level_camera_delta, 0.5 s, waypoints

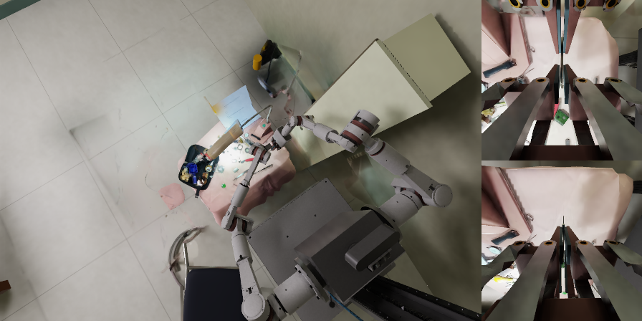R 191 1384 408, -17 98 -12, 57 0 -82, 3. L 154 1380 383, 31 93 22, 58 0 -82, 5. Camera 1436, 0 97 24, 100 0 0

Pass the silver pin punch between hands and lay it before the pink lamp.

R500500500500500500497 L500500500500500500512
